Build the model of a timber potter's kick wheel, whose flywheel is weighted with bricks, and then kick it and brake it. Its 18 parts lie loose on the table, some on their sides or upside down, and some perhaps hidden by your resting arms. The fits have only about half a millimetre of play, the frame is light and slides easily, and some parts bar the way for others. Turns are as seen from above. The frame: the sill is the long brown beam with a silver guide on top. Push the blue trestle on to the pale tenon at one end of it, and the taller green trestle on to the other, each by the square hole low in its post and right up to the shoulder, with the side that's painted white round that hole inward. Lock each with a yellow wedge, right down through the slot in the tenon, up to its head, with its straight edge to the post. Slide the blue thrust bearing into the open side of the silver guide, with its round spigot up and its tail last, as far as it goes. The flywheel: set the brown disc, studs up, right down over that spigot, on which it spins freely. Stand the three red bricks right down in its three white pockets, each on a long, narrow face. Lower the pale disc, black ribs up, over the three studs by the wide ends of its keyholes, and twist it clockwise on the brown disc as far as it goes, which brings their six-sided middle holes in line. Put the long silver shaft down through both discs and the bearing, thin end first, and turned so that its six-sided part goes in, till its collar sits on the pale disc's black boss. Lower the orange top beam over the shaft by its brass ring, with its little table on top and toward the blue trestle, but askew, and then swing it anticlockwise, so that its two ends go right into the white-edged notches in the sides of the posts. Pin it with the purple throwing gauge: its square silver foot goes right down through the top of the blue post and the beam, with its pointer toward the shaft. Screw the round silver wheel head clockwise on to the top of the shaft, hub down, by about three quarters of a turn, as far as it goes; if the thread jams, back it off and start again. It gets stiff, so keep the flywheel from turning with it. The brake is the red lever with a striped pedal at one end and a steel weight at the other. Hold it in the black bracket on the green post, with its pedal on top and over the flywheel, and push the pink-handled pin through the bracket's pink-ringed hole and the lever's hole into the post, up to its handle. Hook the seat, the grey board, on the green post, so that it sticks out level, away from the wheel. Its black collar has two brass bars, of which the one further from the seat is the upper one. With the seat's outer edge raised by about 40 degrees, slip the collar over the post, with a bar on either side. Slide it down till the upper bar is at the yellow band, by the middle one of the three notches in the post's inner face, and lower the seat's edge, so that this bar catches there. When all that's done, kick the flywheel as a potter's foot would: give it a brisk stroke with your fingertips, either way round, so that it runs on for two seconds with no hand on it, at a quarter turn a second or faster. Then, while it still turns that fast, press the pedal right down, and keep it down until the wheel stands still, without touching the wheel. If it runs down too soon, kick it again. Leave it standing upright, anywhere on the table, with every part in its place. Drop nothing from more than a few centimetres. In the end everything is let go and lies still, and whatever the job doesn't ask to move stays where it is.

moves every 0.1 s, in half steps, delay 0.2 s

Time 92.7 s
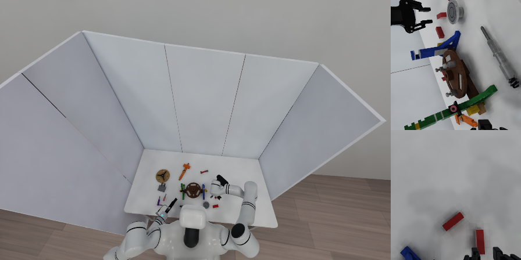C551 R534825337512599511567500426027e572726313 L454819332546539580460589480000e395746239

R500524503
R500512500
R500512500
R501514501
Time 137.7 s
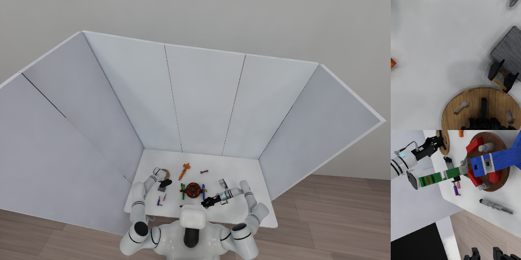C551 R504801315410536476542587475027e580745290 L415833386485594531409500459027e411730315

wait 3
L506472503
L511442506
L503444514
L511448523
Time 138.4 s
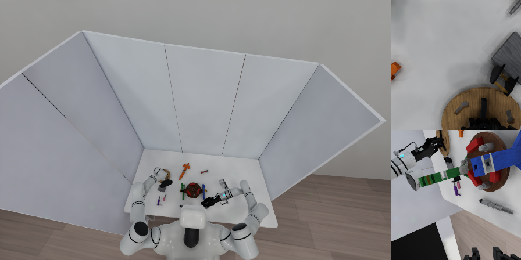C551 R504801315410536476542587475027e580745290 L418831384486594530409500459027e410728316

L529446527
L538444533501502499490
L536446529501506499490
L538444525500510500490
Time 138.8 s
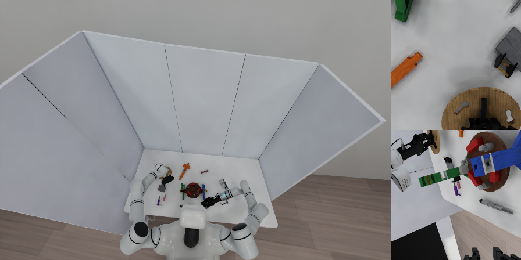C551 R504801315410536476542587475027e580745290 L424819389487594531408500460027e411722319

L538446525500510500490
L542448520500510500490
L544446516500512500490
L544448516500514500490
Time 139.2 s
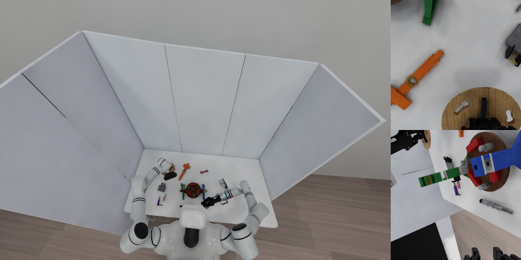C551 R504801315410536476542587475027e580745290 L431811392489595530406500466027e414718322

R503498503493504490500 L545450512500514500490
R507494507486508483500 L551448506500514500490
R515494510489508483500 L548452506500514500490
R515496510488508481500 L552454502500516500490
